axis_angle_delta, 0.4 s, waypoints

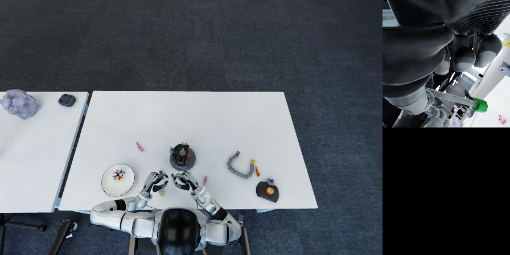R 202 55 186, -27 95 12, 82 17 54, 5, tips -42 82 124, -38 101 124, -32 75 77, -47 78 73, -57 81 60. L 210 89 169, 22 -95 -22, 83 6 56, 15, tips 15 82 129, 12 110 128, 14 81 76, 29 84 75, 42 84 66. Camera -6 -28 1121, 48 2 -88, 8 -100 2

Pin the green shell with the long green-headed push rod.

right position: 0.0 0.0 0.0; rotation: 0.91 0.25 0.33 0.8; gripper: 0.0; thumb: 0.0 0.0 0.0; index: 0.0 0.0 0.0
left position: -0.1 1.3 0.2; rotation: 0.48 -0.84 0.24 0.7; gripper: 1.9; thumb: 0.0 0.0 0.0; index: 0.0 0.0 0.0; little: 0.0 0.0 0.0
